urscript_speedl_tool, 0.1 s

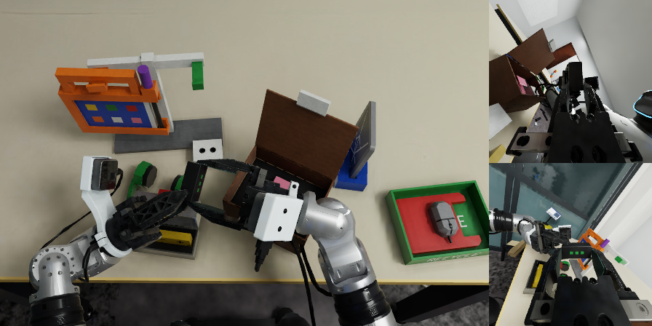R -57 486 221, -96 -11 26, 28 -49 82, 50. L -77 498 211, 84 -43 33, -28 -87 -41, 24. Camera 677, 0 89 46, 100 0 0

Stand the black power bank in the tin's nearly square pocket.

speedl(in_tool([-0.005, -0.006, 0.000, 0.00, 0.00, 0.00]), a=5) # right
rq_move(213) # right
speedl(in_tool([-0.006, -0.005, 0.004, 0.00, -0.01, -0.02]), a=5) # left
rq_move(255) # left
